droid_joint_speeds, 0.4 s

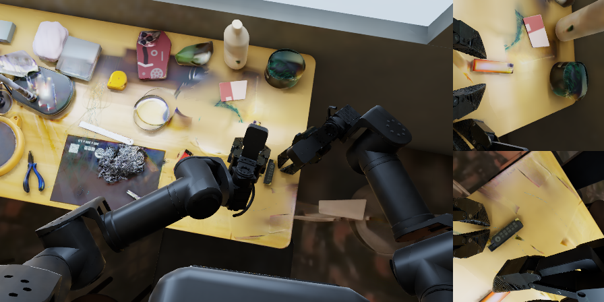R joints -32 -23 45 -59 30 -32 80, 337 -108 15, -35 34 -87, 69 73 0, 7. L joints -11 19 -53 -102 58 34 58, 385 -10 49, 61 -10 -79, -16 -99 0, 43. Camera 179 31 928, 19 3 -98, 17 -98 0

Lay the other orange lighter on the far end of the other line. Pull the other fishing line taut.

[0.26, -0.22, -0.14, -0.64, -0.09, 0.35, 0.15, 0.84, -0.04, 0.00, 0.02, 0.04, 0.04, 0.03, -0.04, 0.52]
